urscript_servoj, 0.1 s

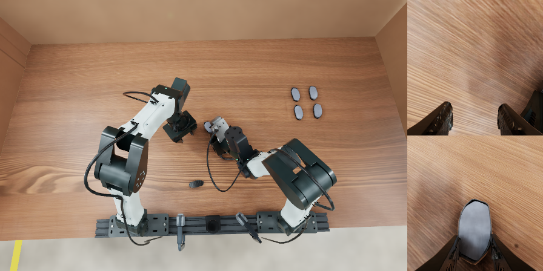R joints 36 108 29 45 -2 -3, 332 -11 21, 66 52 -54, 61 -79 0, 30. L joints -21 114 80 -62 16 -55, 303 88 61, -18 -19 -96, 58 -81 5, 35. Camera 19 0 903, 32 3 -95, -2 -100 -4
servoj([0.6203, 1.8801, 0.5033, 0.7802, -0.0420, -0.0479]) # right
rq_move(175) # right
servoj([-0.3735, 1.9940, 1.4042, -1.0900, 0.2744, -0.9591]) # left
rq_move(161) # left

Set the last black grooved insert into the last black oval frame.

servoj([0.5525, 1.6501, 0.4507, 0.7051, -0.0340, -0.0564]) # right
rq_move(187) # right
servoj([-0.4406, 1.8796, 1.2571, -1.0907, 0.2543, -0.7604]) # left
rq_move(159) # left
